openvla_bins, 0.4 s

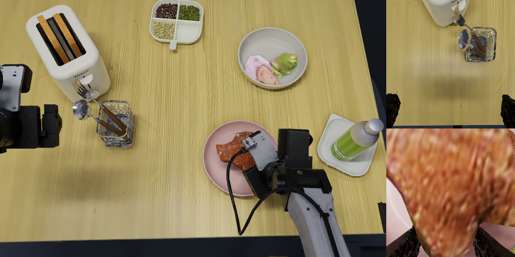R 152 103 835, -22 2 98, 86 -48 20, 50. L -284 -9 609, 1 -9 100, 100 0 -1, 94. Camera 873, 0 -36 -93

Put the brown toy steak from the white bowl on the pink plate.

128 132 138 129 128 128 117 128 128 128 128 128 128 255
